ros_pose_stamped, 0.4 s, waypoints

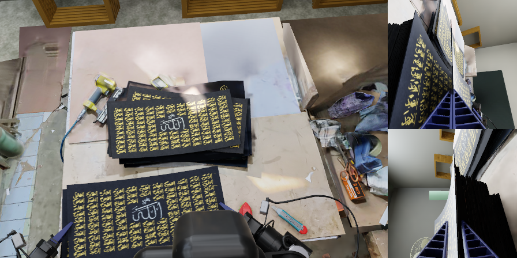R 230 -99 140, 72 68 -12, -3 -14 -99, 21. L 181 412 195, 83 -50 -23, 8 -31 95, 3. Camera 71 14 1201, 40 -2 -92, -4 -100 0
right_pose: {position: {x: 0.2304, y: -0.0991, z: 0.1399}, orientation: {x: -0.698, y: 0.268, z: -0.288, w: 0.598}}
right_gripper: {position: 0.0207}
left_pose: {position: {x: 0.1811, y: 0.4124, z: 0.1947}, orientation: {x: 0.722, y: 0.308, z: 0.364, w: 0.502}}
left_gripper: {position: 0.0028}

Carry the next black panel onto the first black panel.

right_pose: {position: {x: 0.2362, y: -0.0999, z: 0.1456}, orientation: {x: -0.701, y: 0.272, z: -0.285, w: 0.595}}
right_gripper: {position: 0.0000}
left_pose: {position: {x: 0.1860, y: 0.4116, z: 0.1985}, orientation: {x: 0.723, y: 0.308, z: 0.363, w: 0.501}}
left_gripper: {position: 0.0000}
